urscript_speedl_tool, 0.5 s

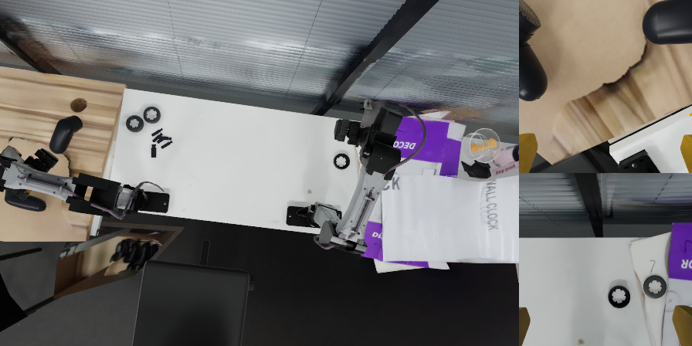R 373 1081 232, 6 88 47, 99 0 -11, 94. L -583 1217 102, -7 99 8, 62 -2 78, 94. Camera 1390, 8 99 9, 100 -8 0

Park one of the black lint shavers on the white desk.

speedl(in_tool([0.000, 0.000, 0.000, 0.00, 0.00, 0.00]), a=5) # right
rq_move(0) # right
speedl(in_tool([0.016, -0.096, 0.045, 0.03, -0.11, -0.29]), a=5) # left
rq_move(0) # left
